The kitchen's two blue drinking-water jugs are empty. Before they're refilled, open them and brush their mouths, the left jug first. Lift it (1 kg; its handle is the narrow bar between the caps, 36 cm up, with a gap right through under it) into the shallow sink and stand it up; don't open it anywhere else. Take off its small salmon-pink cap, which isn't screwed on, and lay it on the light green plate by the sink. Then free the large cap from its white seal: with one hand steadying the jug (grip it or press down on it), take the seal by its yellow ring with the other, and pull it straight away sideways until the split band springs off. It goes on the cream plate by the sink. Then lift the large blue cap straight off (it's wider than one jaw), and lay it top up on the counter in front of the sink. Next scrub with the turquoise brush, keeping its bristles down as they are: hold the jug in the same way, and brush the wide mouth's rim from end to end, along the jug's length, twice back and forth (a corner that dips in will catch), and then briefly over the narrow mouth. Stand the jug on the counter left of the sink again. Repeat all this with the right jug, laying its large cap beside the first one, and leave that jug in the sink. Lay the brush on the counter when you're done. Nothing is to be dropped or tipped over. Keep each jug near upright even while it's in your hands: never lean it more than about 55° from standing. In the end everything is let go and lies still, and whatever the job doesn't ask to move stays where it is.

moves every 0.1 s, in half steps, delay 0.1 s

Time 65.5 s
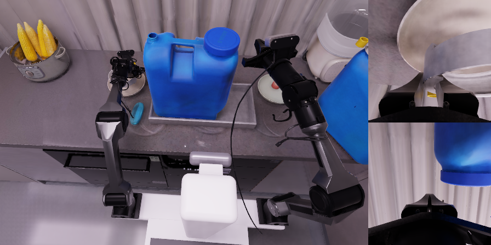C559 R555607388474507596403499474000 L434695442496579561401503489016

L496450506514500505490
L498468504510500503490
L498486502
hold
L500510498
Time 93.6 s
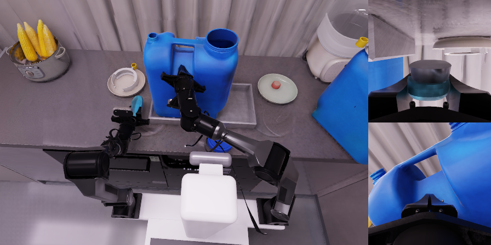C559 R496635389486510599586551507000 L443695387511525596401501511038

R498528504 L493448516506498502490
R498530504 L489422521512496501490
R498532504 L485388525514494503490
R498532504494502496500 L481368525516492503490
R498532504494502496500 L481342521518492503490
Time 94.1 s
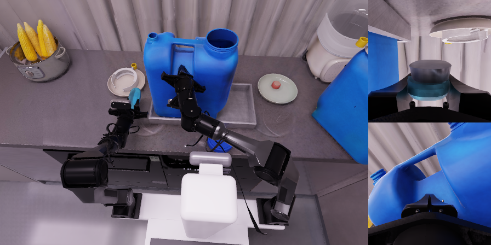C559 R496635389485510598585552508000 L441680392508520598400498508038

R498534504496502496500 L483326517520492501490
R498534504496502496500 L490318506520492501490
R498534504494502494500 L496318500520494499490
R498534504494502494500 L506320494518496499490
R498534504494502494500 L511322489518498497490
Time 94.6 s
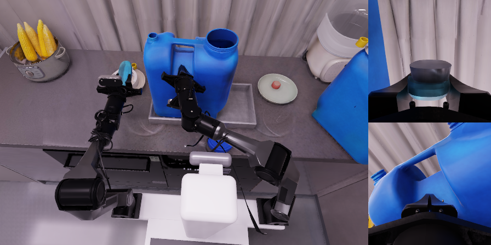C559 R496635389485509598584553508000 L439648396503508600400497504038

R498534504494502494500 L523328485516502495490
R498534504494502494500 L533332482516506493490
R498534504494504494500 L547342482514510493490
R498534504494504494500 L557350483512514493490
R498534504494504494500 L574372490508520496490
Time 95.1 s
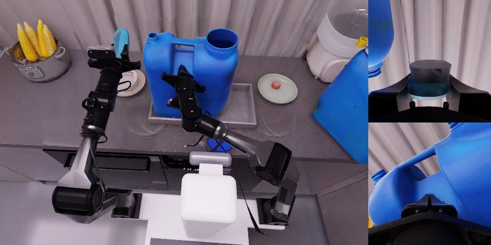C559 R496635389484509598584553509000 L447610394508495600400501508038

R498534504494504494500 L586392498504524498490
R498534504494504494500 L604414503500528500490
R498534504494504494500 L616428504498530500490
R498534504494504494500 L632450505496534502490
R498534504494504494500 L641464507496534504490
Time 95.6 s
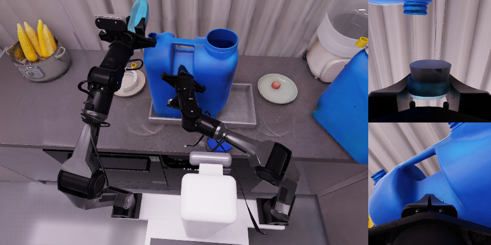C559 R496635389484509598584553509000 L470590395528493596404503528038

R498534504494504494500 L652486504494536506490
R498534504494504494500 L656500500494536506490
R498534504494504494500 L648512493492534506490
R498534504494504494500 L638518487494532508490
R498534504494504494500 L611516482496526506490
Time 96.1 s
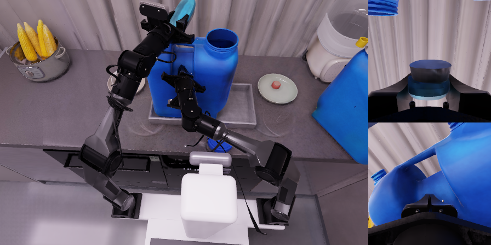C559 R496635389484509598584553509000 L503593397551501586414503551038

R498534504494504494500 L589510480498520506490
R498534504494504494500 L559500479500514504490
R498534504494504494500 L537490478502510502490
R498534504494504494500 L511480479506506500490
R498534504494504494500 L497474480506502498490
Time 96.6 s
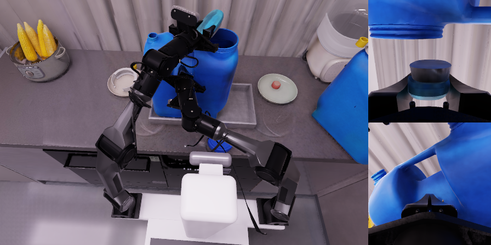C559 R496635389484509598584553509000 L518599396560508580420502560038

R498534504494504494500 L489470481508500496490
R498534504494504494500 L487470483508500496490
R498534504494504494500 L485470483508500498490
R498534504494504494500 L485468483508500496490
R498534504494504494500 L485468485508500496490
